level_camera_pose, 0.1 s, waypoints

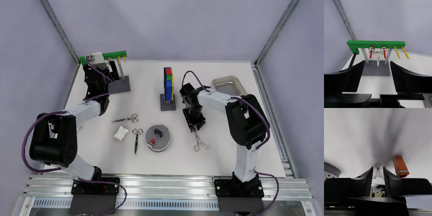R 158 842 389, 1 100 -1, 96 0 28, 32. L -282 635 607, -18 6 98, 98 -1 18, 82. Camera 854, -1 85 52, 100 1 0
R539710347501600499596500528032 L430659402482506598598499518082

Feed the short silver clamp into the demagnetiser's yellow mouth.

R540712347500600499596500527000 L430660401482506598598500518081
